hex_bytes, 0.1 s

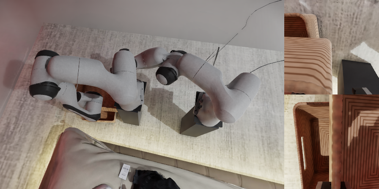R -360 1235 360, 13 99 7, 9 -8 99, 4. L -156 1244 572, -11 87 -48, 99 7 -9, 45. Camera 1493, 0 94 35, 100 0 0

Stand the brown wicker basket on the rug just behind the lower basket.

800800800800800800FFF8077FB8038008077FE6DE
